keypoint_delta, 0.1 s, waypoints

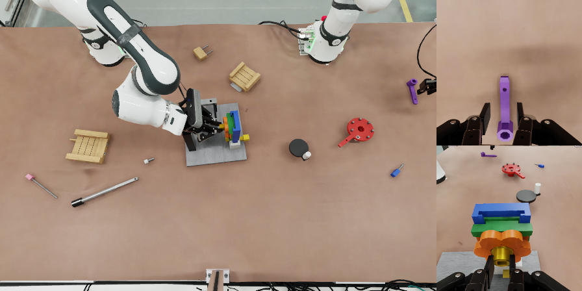R -16 759 349, 77 63 9, 11 1 -99, 23. L 869 868 558, 1 99 17, -100 0 7, 38. Camera 932, -2 94 34, 100 2 0

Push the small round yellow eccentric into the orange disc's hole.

R503499499501502477496502524 L500499500505500500496501501
